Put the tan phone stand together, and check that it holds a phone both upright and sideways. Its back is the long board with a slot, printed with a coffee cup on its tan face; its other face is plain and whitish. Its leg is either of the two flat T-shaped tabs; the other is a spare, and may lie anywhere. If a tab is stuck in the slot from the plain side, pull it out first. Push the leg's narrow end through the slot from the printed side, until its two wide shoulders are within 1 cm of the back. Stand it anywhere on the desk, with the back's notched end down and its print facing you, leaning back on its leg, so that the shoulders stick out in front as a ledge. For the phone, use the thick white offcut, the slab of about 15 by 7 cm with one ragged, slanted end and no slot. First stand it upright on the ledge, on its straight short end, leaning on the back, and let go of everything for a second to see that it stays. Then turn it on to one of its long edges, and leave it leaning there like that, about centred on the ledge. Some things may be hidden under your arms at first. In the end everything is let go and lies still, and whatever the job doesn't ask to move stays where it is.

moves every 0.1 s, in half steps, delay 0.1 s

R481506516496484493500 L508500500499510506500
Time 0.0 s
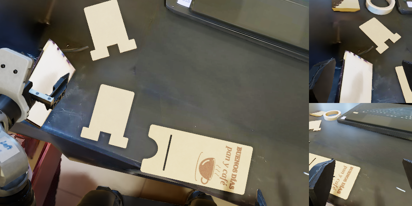C581 R555689247487530594599504512080e537664167 L461693297536560571591495458080e454684230

R462514533495468487500 L518500500501518512500
R438522544491450477500 L529500502500530520500
R428528546488440474500 L535500503501536524500
R423532541486436470500 L537500502502538528500
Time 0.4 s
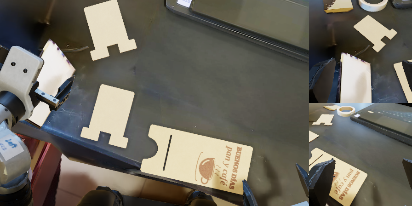C581 R546691255467535587592493538080e544667172 L465693297540564565583504445080e451683231

R421532535488436470500 L539500502504538528500
R423532524489438468491 L535500503506538527500
R424532518489438466491 L533500503506538527500
R427532511490440463490 L533500503507540525500
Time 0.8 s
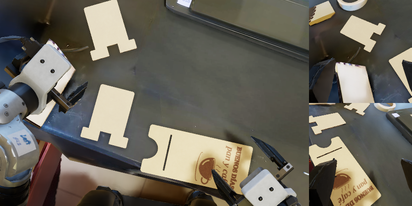C581 R532696260443548566566479572072e556670184 L472694297544570556566517427080e448681233

R428530509492440463494 L533502503507540525500
R429526505494438462491 L535502501509540523500
R433524502496438460493 L535500499508540521500
R440526496497440458491 L535500499510538516500
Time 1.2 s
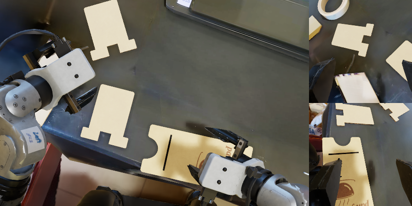C581 R519699262435563541528470591062e563672199 L478695297547575547543528414080e445679236

R442526496501442457494 L533500499509538514500
R448524495503444456491 L533498499508538511500e483482516
R449524492505444456493 L531496500508538509500e481480518
R454522493509444455491 L530496498507534503500
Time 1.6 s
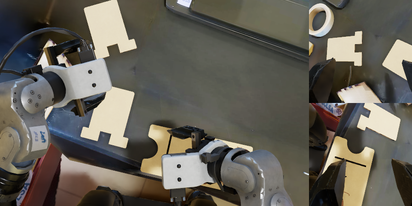C581 R509702261441578520485465593051e563671217 L484696295551577539519534408080e443677238

R456520493512444452494 L532496495504532499500
R460518496516446452500 L528494496504530497500
R465516497521448453500 L528492496501528496500
R469518500523450452500 L525490495498526490500
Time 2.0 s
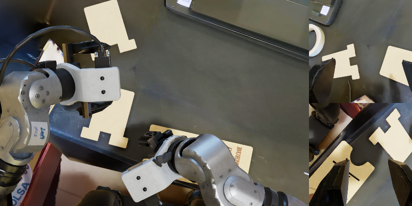C581 R501705260459591509445468577046e557668232 L490696293558577528501534406080e443676240

R470516504525450452500e449466578 L525490495498524488500
R471514508529450451500e441458578 L523488493495522485500
R473514510530454449500 L523484493494520483500
R474516514532460448500 L525482491492518479500e497490513
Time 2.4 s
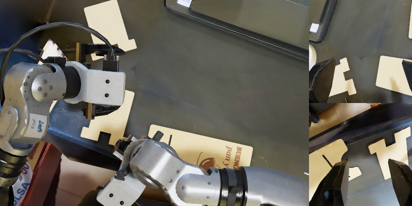C581 R495707259483598514415478549046e547663244 L494696291566573515489529405080e443675242

R479514525536464447500 L525480491489516478500e497488515
R484512532535472452500e416458536 L523482491487514478500
R487508533534476458500e420456527 L521482492490510480500
R495504526521490473500 L512484498495506487500
